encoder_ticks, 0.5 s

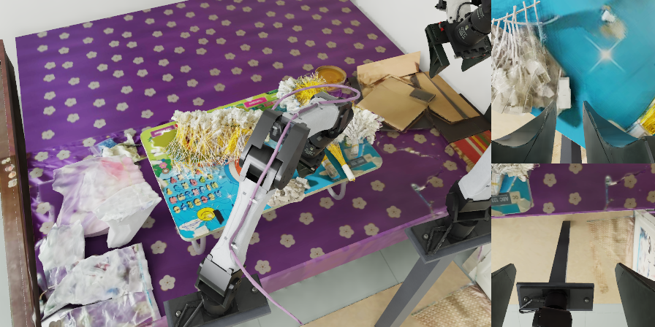R joints -11 86 110 -88 -6 -10, 274 -354 302, 43 2 -90, 0 -100 -2, 87. L joints -55 127 102 -70 -24 -102, 273 -5 41, 29 30 -91, 73 -68 1, 22. Camera -376 360 977, 60 -19 -78, -30 -95 0
1917,3031,3298,1043,1978,1934,87,1427,3492,3210,1256,1773,882,22

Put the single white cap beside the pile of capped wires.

1917,3031,3298,1043,1978,1934,87,1420,3513,3183,1289,1772,894,22
